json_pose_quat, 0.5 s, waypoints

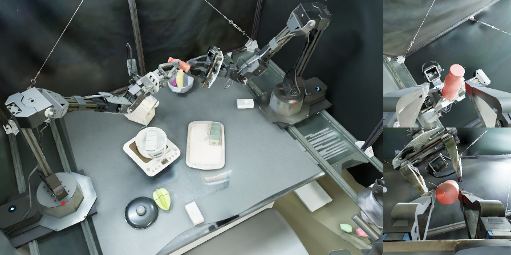R 142 -81 285, 32 89 31, -10 -30 95, 32. L 156 -39 290, 28 -94 17, -53 0 85, 55. Camera -617 302 1005, 55 -29 -78, -46 -89 0
{"right": {"position": [0.142, -0.081, 0.285], "rotation": [0.139, 0.102, 0.577, 0.799], "gripper": 0.032}, "left": {"position": [0.156, -0.039, 0.290], "rotation": [0.702, 0.638, -0.079, 0.305], "gripper": 0.055}}

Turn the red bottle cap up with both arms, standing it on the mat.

{"right": {"position": [0.143, -0.081, 0.285], "rotation": [0.143, 0.105, 0.579, 0.795], "gripper": 0.000}, "left": {"position": [0.161, -0.054, 0.294], "rotation": [0.704, 0.638, -0.077, 0.302], "gripper": 0.056}}
